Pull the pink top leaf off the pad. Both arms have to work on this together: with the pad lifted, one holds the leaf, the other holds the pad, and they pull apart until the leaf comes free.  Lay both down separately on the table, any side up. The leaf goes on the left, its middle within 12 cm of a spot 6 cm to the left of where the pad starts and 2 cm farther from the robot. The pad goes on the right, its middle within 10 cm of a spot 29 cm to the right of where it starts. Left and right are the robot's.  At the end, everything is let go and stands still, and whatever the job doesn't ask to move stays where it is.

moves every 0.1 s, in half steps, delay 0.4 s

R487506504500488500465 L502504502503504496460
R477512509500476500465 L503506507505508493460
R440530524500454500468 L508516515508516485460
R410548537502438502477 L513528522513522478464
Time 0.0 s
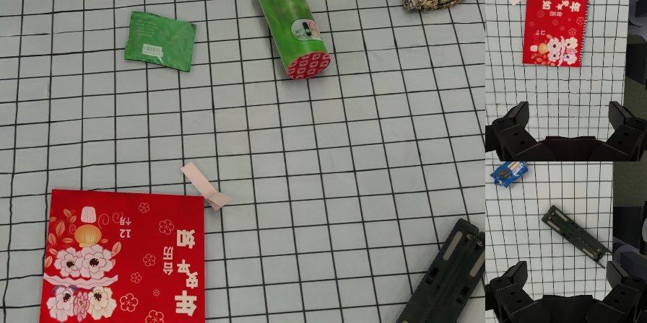C565 R563645313500600495507495400085e572556199 L434638302499600501509501400085e448557183

R386562548500428502485 L518538527514526474474
R375570553498426502494 L520544527514526474484
R373572554498424502500 L522546527514526474493
R372570558498424502500 L524546530514528474500
R372570560497424504500 L524544530516528474500
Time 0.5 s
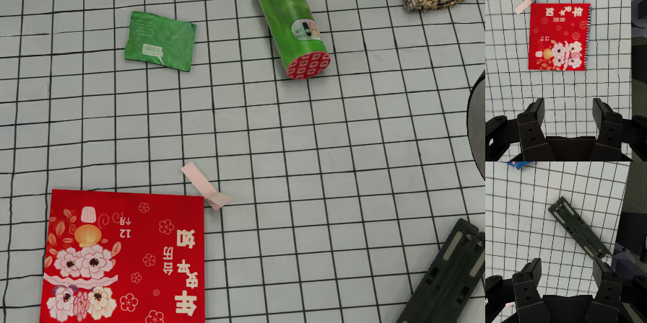C565 R553649316501600497533497406050e573554204 L435640305507600506502506400043e445557184

R372570560497424504500 L524544530516528474500
R372572560497424504500 L524542530516528474500
R372574560497424504500 L522542529514528474500
R372578558495424503500 L522542529514526474500
R372580558497424504500 L522542531516526474500
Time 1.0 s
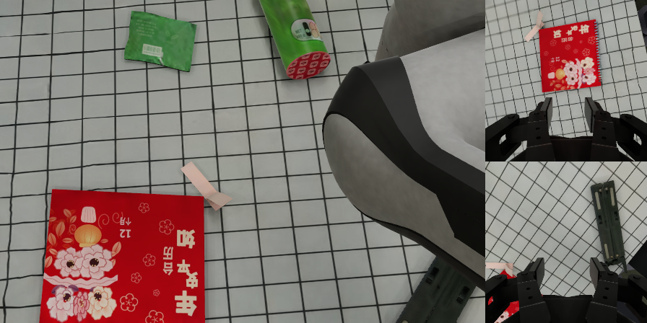C565 R531660324502600498573497432050e571550223 L437646311523596512487515402036e439555188

R374586559498424502500 L519542533516526476500
R377590557498424502500 L519542533516526476500
R383598556498424502500 L517540533516526476500
R389604557500422502500 L517538537516526476500
R401616554500422502500 L515538538515526478500
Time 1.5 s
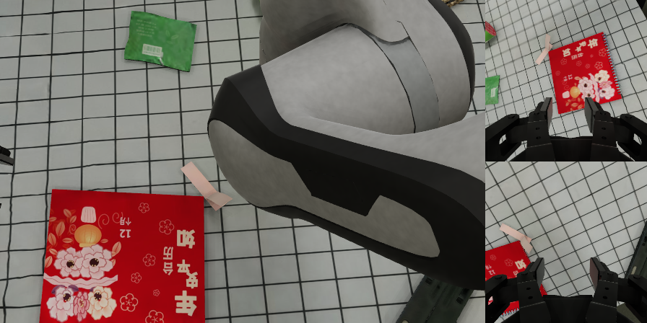C565 R509672332502600499597498474050e561550244 L440653316541590516475527407036e432553196

R410626550502422500500 L514538540515526478500
R431622541502422500500 L511534538515528478500
R447614531502422502500 L510530532513528478500
R466588523502432502500 L509522523511526479500
R479562519502442502500 L505514519510522483500
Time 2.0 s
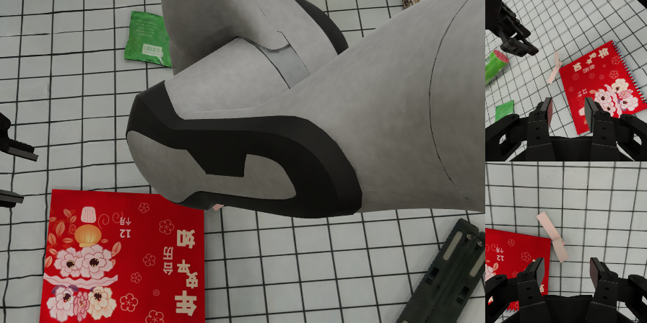C565 R490688340501600499598499522050e549557263 L444659320557580517467541415036e427552207

R490534517502462502500 L506508513506516489500
R492516515502478502500 L505502509503510492500
R494508511502488502500 L507500505501506494500
R493506509502492502500 L508498503501506496500
R495508507 L508498501501504496500
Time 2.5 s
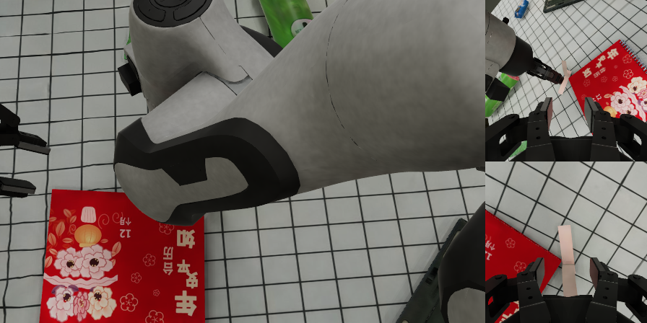C565 R484704342501600499582499558050e542565275 L444663324567572514462551423036e427550219

R495510505 L506500501
R497510506
R497508504
R498506502
R498502502
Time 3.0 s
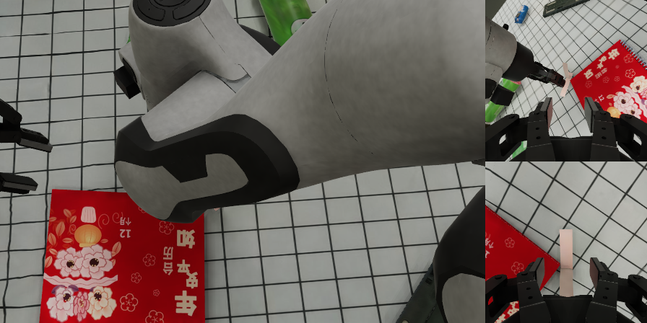C565 R483704343501600500579500562050e542566276 L445663325569571513460552424036e428550221

hold
hold
hold
hold
hold
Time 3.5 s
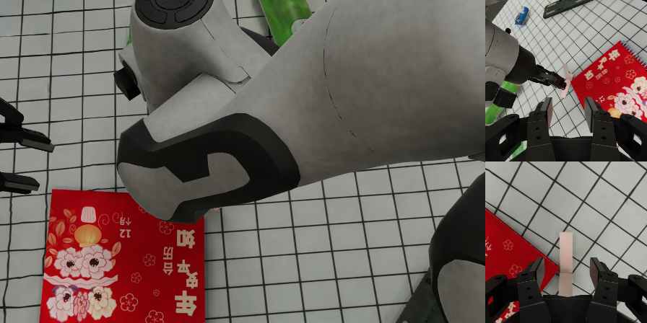C565 R483705344500600500578500562050e542567277 L445663325569571513460552425036e428550222

R495502507500500500487
R488508516500500500487
R485524520500500500490
R485538518
R488546514
R490542513
R494536511
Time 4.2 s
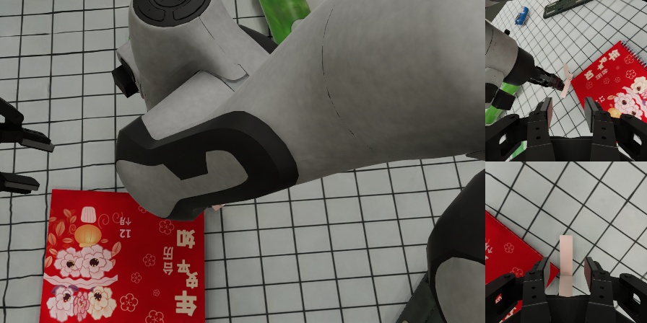C565 R482705345500600500578500562037e542568278 L445663325569571513460552425036e428550222

R497530510
R499524508
R501522508
R501520508
R501518508
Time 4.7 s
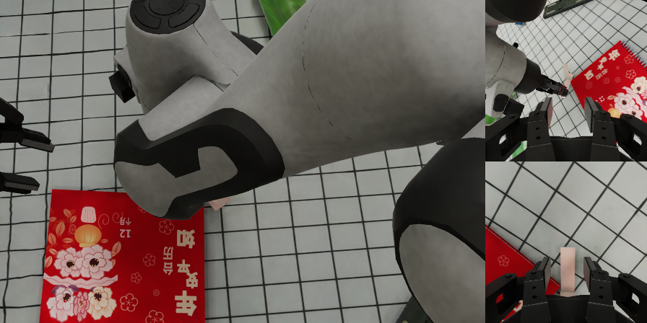C565 R480712346499600499577501563037e540572282 L445663325569571513460552425036e428550222

R501518506
R501514506
R503510507
R503506507
R503502507
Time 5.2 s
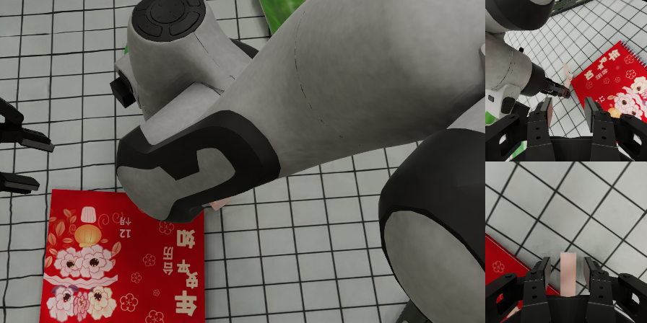C565 R480716346499600499577501564037e539574284 L445663325569571513460552425036e428550222

R501502504
R501502504
R501502504
hold
hold
hold
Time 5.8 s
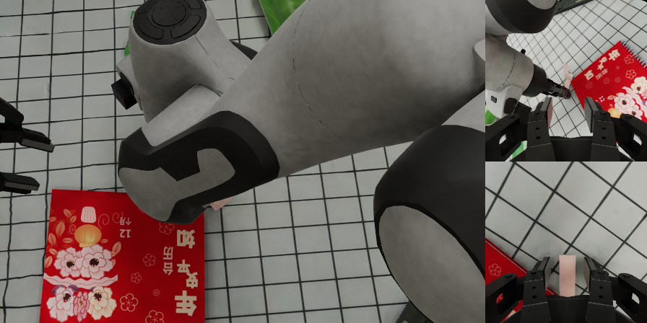C565 R480717347499600499578501563037e538575285 L445663325569571513460552425036e428550222

hold
hold
hold
R500504500500500500490
R500508500500500500490
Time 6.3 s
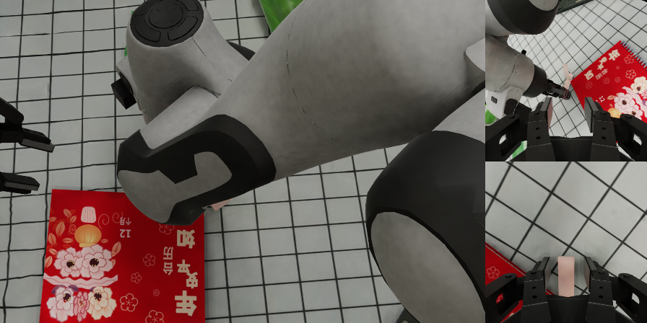C565 R480717347500600500578500562037e538575284 L445663325569571513460552425036e428550222

R502510500500500500491
R508514503
R508514503
R508516503
R510516503500500500474
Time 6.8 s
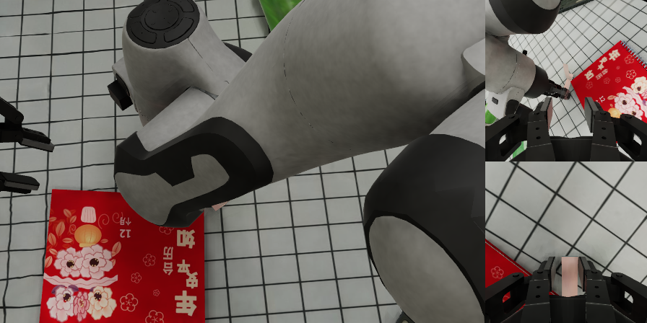C565 R479717347500600500578500563027e537575284 L445663325569571513460552425036e428550222

R510516503500500500474
R510514503500500500477
R500500500
hold
R500498500
R502496498500500500514
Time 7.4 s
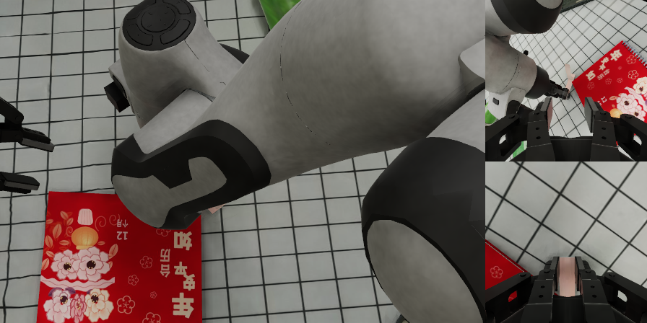C565 R478716346500600500578500563017e537575284 L445663325569571513460552425036e428550222

R502496498
R502496498
R503496496500500500494
R503498496
R503502496
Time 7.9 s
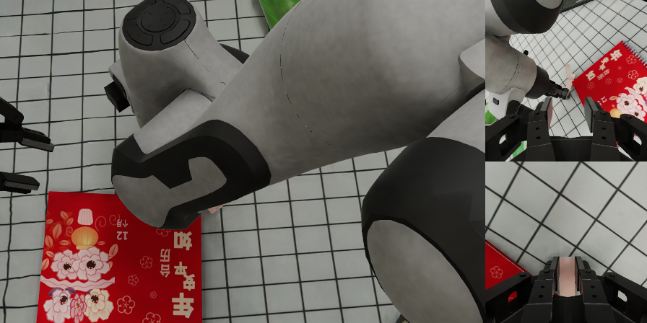C565 R478716346500600500578500563024e537575284 L445663325569571513460552425036e428550222

R503502496500500500505
R503504496500500500508
R503504496500500500481
R503504496500500500474
R503504496500500500477
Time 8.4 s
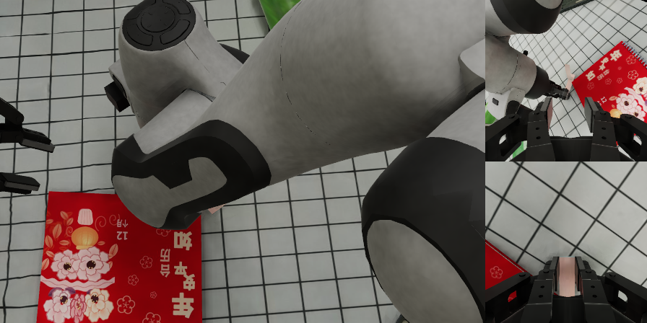C565 R478716346500600500578500563019e537575284 L445663325569571513460552425036e428550222

R503504496500500500483
R503496496500500500483 L504500501
R503488496500500500483 L508500501
R503478496 L522500503
R503466496 L533500507
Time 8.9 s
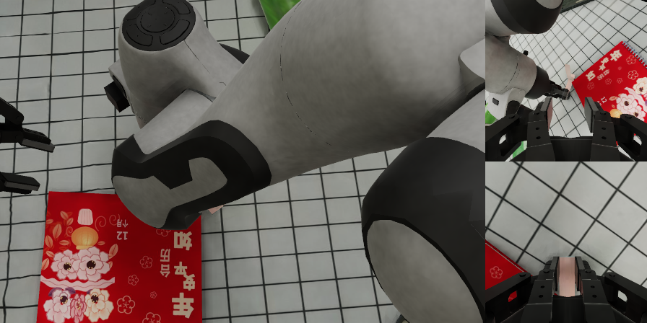C565 R478716346500600501578500563017e537575284 L445663325569571513461552424036e428550222

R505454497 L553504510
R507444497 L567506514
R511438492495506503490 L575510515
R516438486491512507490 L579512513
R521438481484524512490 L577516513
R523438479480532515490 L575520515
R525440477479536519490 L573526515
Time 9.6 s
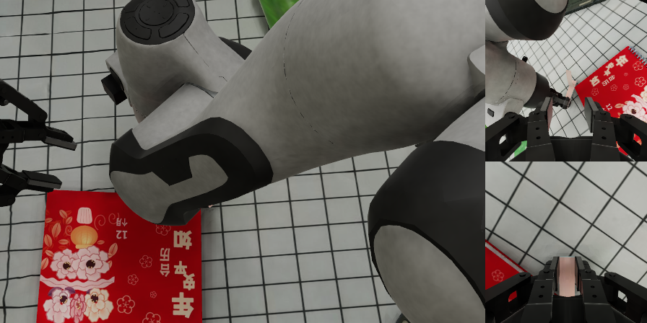C565 R477712348499600503578499563017e538573283 L454663326570571513461552424036e429550222

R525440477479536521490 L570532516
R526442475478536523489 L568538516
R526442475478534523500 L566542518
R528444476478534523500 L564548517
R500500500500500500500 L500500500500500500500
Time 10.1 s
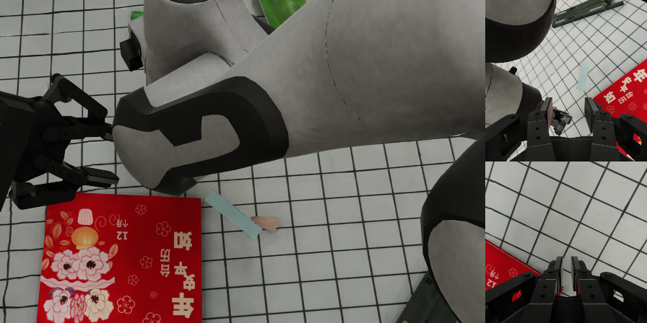C565 R480704350488599497589512544002e544569281 L468665327571570513462553424036e431550224

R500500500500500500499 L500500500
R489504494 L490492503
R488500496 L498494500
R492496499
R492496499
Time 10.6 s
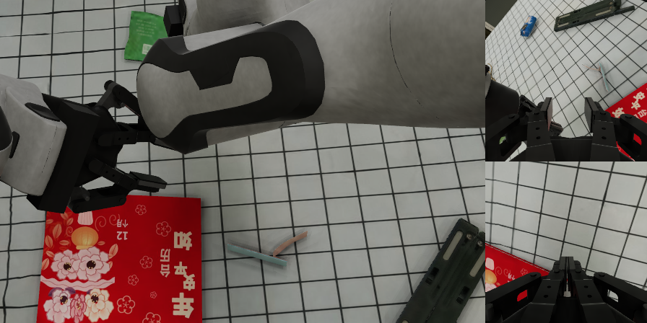C565 R483700351480598495593521529002e549566280 L476668328570570513463552423036e435549228

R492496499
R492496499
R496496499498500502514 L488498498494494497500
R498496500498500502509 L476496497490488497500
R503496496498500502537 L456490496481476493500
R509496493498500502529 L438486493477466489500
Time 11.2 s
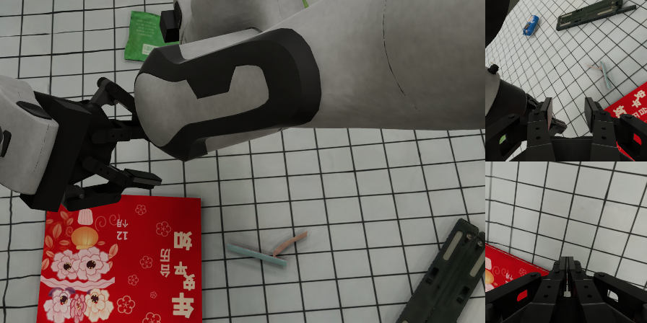C565 R483700351480598495593521529002e549567280 L476667328571569514464552423036e434549227

R523496483500492502527 L428484492474462486500
R537494471502482500519 L427482489472460484500
R549494453505468497510 L427484489470460484500
R557490440507456495500 L430488492470460484500
R559488428509448493500 L430492496468460483500
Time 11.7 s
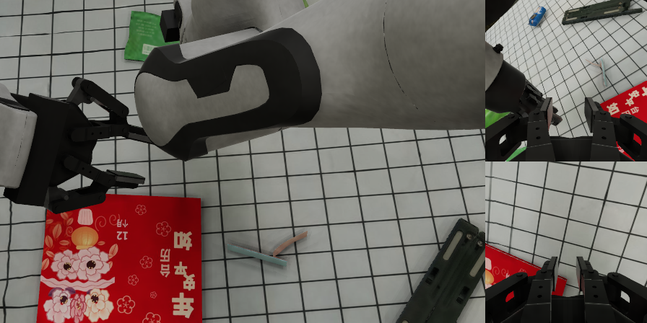C565 R483700351480598495593521529030e549566279 L468667329570569518478545413036e432550225

R558486421509444491500 L432498498468460483500
R555488415512442490500 L435502501468460483500
R551490414512442490500 L437506505468462485500
R547494412512442490500 L448510509468462485500
R543496413511444492500 L456512510470462486500
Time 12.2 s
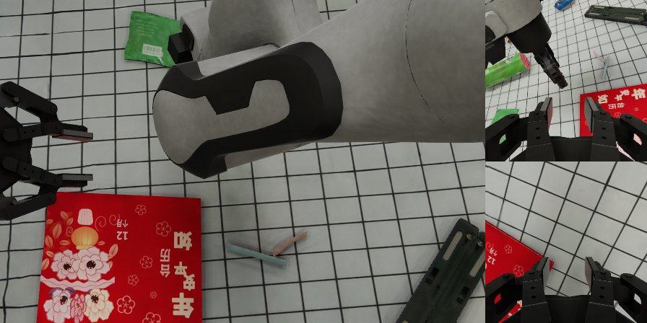C565 R490702343483598493584518550040e551564276 L453666328570567526508529405036e429550221

R538494435509458493500 L472510512477472489500
R533496442509462493500 L482508514481478491500
R531496452509464493500 L488506512485482492500
R527498453509466493500 L488506512487484494500
R524498459507472495500 L488506512491488495500
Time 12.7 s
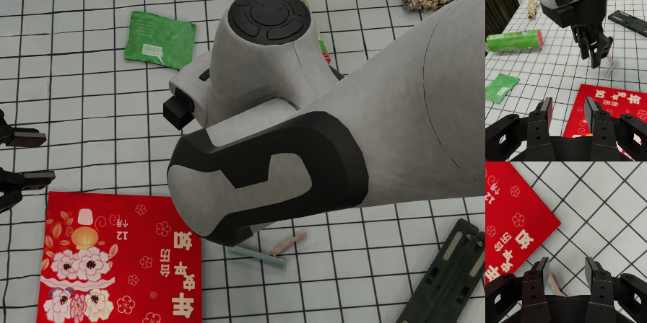C565 R495703329490599493565511575040e552559270 L444667328568566532533511406036e429550221

R521500465507472495500 L490506513494492497500
R518500470507470495500 L492506513496494499500
R516500472507470495500 L492506513
R514502474507470495500 L494504511
R514500476507476495500 L494504511
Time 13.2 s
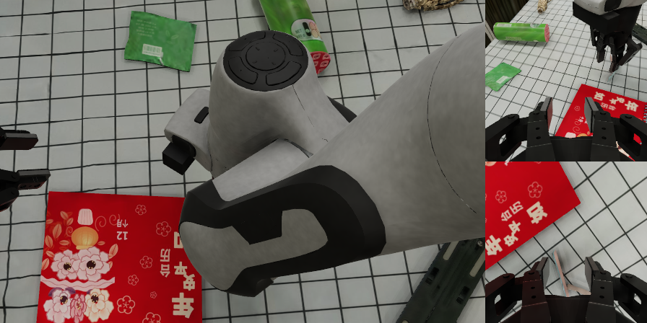C565 R497704323494600495551507586040e553558267 L443667328568566533541504409036e429550221

R515500480507474495500 L494504511
R514502484507472495500 L494504511
R516500488505476495500 L497502508
R515498492505484497500 L499500504
R515498494503490496500
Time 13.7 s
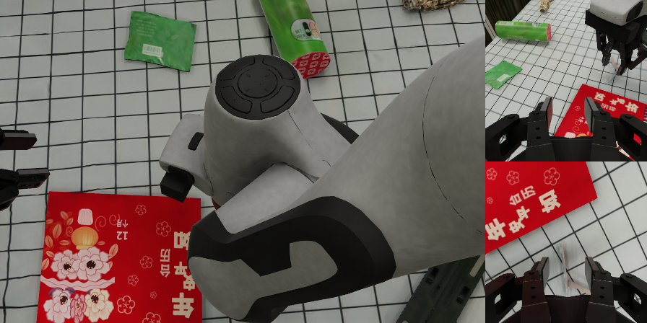C565 R497706319497600497538504592040e552558266 L442667329568566534542503409036e429550222

R515496496502492498500
R515496496502494498500
R515496496502494498500
R515496496 L502498498
R512496498 L502498498
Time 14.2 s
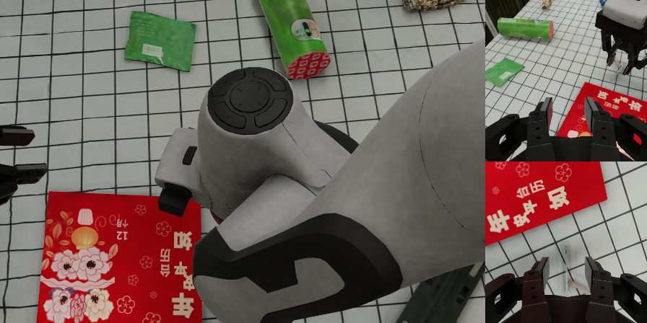C565 R497706318498600499531502595040e552558266 L442668330567567533542503410036e430550224

R506494499 L502498498
R502496498 L502498498
L502498498
L502498498
hold
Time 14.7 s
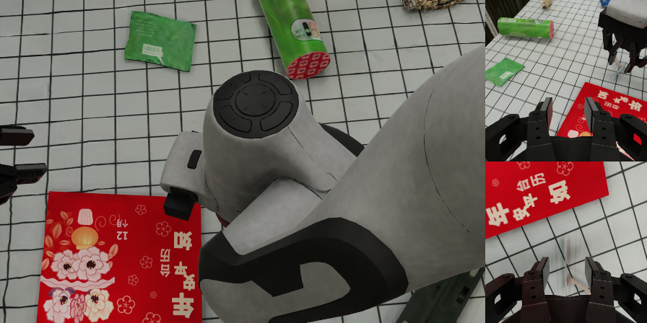C565 R499706318499600499529501596040e552557265 L442668330567567534543503410036e430550224

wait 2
R494508501500500500490
R488514502500500498490
R486528502498502498493
R484538502
R483544504
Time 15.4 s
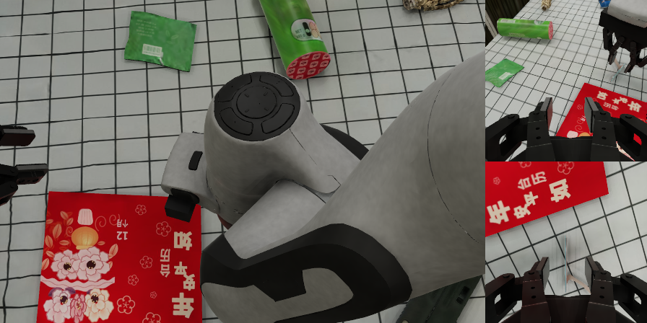C565 R499706318499600500528500596038e552557265 L442668330567566533542503409036e430550224

R483542506
R483540508
R482536510
R482534512
R484532512
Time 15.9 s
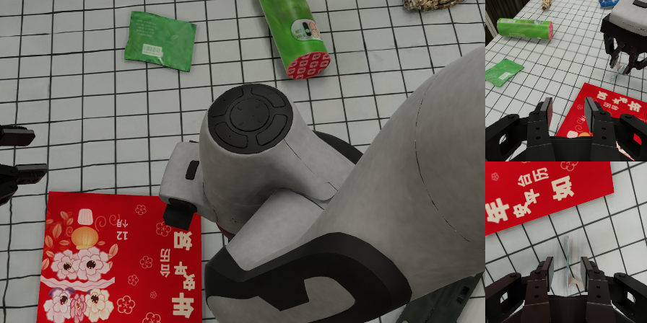C565 R499709317500600500527500596031e551558267 L442668330567566533542503409036e430550223

R484530510
R484528510
R484522510
R484518510
R486514510
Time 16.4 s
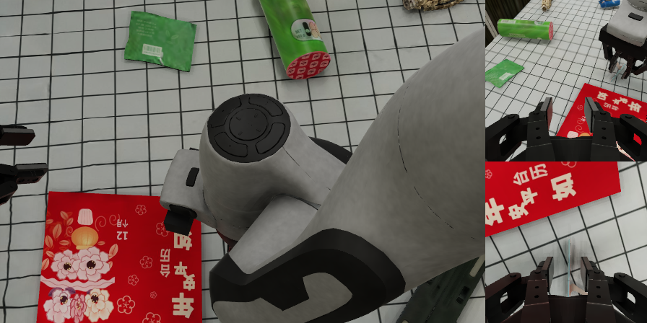C565 R499713317500600500527500596031e549560270 L442668330567566533542503409036e430550223

R486514510
R486514510
R489512508
R491510507
R495506503
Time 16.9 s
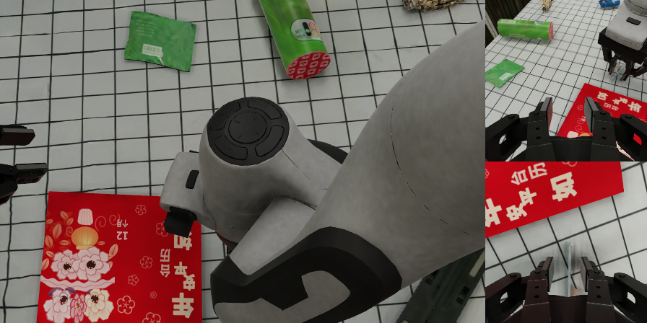C565 R499714317500600500528500596031e549561272 L442668330567566533542503409036e430550223

hold
hold
R502496498
R504496499
R504496499
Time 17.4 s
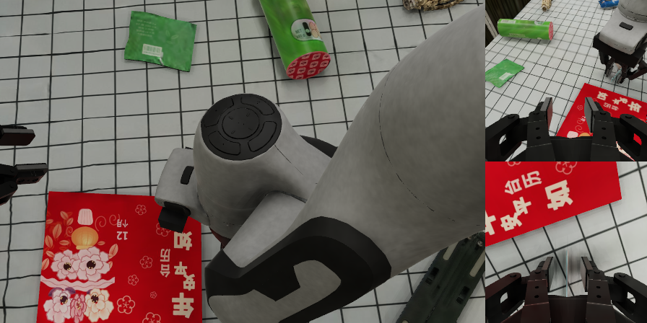C565 R497716318499600499529501596031e548563274 L442668330567566533542503410036e430550223

R504496499
R504496499
R504496499
R504496499
R504496499
R504496499
R504496499
R504496499
R504496499
R504498499
R505498497
R505500497
R503500496
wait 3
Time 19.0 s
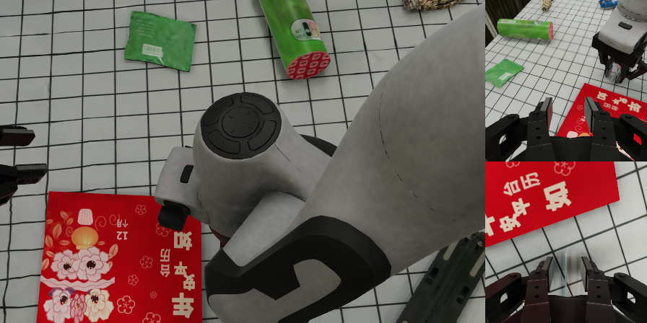C565 R497716318500600499529501596031e548563274 L442668330567566533543503410036e430550223

hold
R500500500500500500470
R500500500502500500470
R500500500502500500472
R500500500500500500481
R498500500500500500490
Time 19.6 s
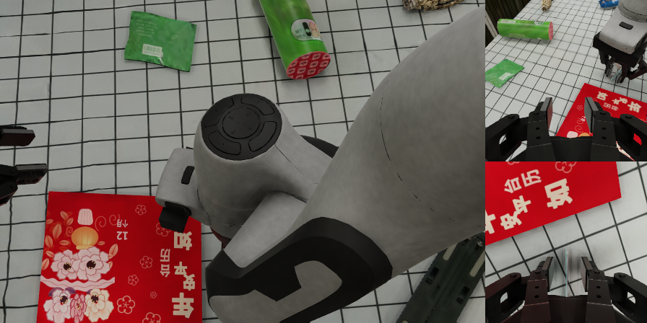C565 R497716318500600499529501596028e548563274 L442668330567566533543503410036e430550223

hold
hold
hold
hold
hold
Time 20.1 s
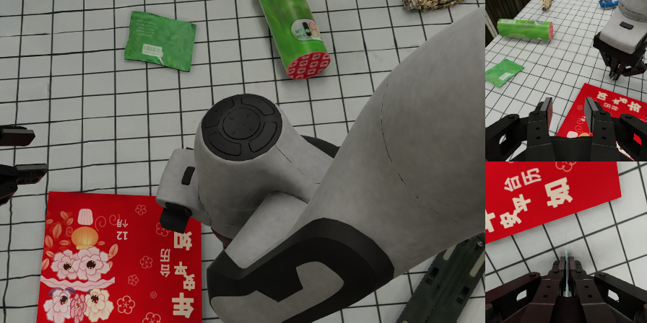C565 R497716318500600500528500596003e548562273 L442668330567566533542503409036e430550223

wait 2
R498496502
R500492502
R500482502500510500497
R500472502500520500497
R502462502500546500497
R502454500498566500497
R502450500498590502497
R504448503495606503497
R505450507491616507497
R508454511488620510497
R512458518484622512497
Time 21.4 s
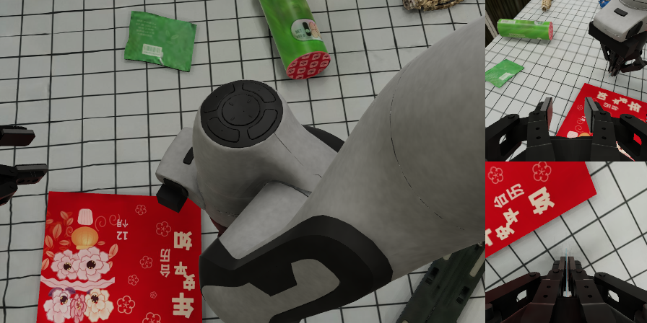C565 R497710320500600500556500583003e549560269 L442668330567566533542503409036e430550223

R513462522482622512497
R514464526478622511497 L506500501
R512466532476622511497 L510498501
R507468537472622510497 L524498501
R504470541468622510497 L536496505
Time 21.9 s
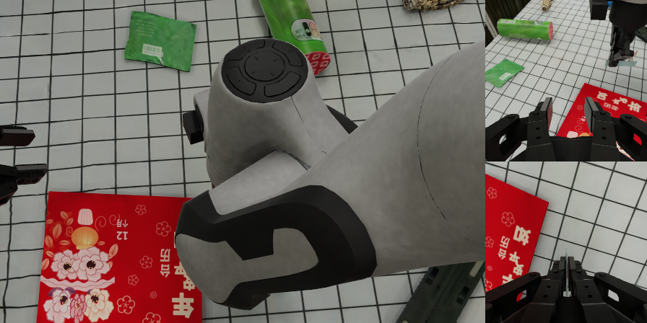C565 R497701323492600496598508520003e551556263 L442668330567566533542503409036e430550223

R502474545467620507497 L555496508
R501476547463620507497 L567498514
R501480549461620506497 L574502517
R499484550459620506497 L576508517
R497490552455618504497 L574514519498496502500
